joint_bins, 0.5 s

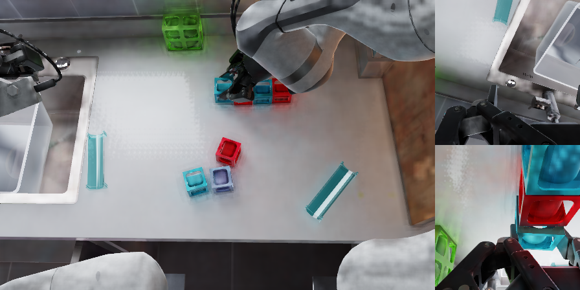R joints -32 40 52 -131 32 165 -111, 496 54 46, 0 63 -78, -100 -1 0, 45. L joints 16 -44 10 -158 8 132 -4, 349 402 314, 27 11 -96, -39 92 0, 88. Camera -2 2 912, 37 7 -92, 2 -100 -7

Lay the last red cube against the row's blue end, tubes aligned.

128 128 128 128 127 128 128 205 128 128 128 128 128 128 128 255
